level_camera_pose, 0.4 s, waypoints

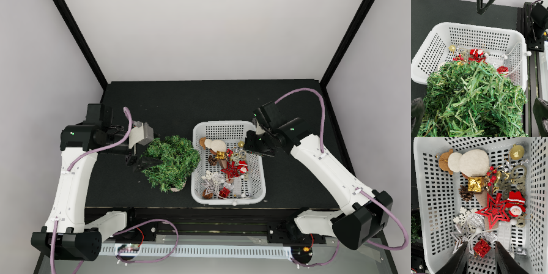R 121 728 415, -37 88 31, 92 39 -4, 22. L -171 635 366, 83 53 17, 19 1 -98, 93. Camera 941, -3 84 54, 100 4 0
R530682354463588531592539496022 L457659341583553517519501402093

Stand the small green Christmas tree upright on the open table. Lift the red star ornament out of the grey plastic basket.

R527692359475595519595528485021 L463656342589546508503512401093
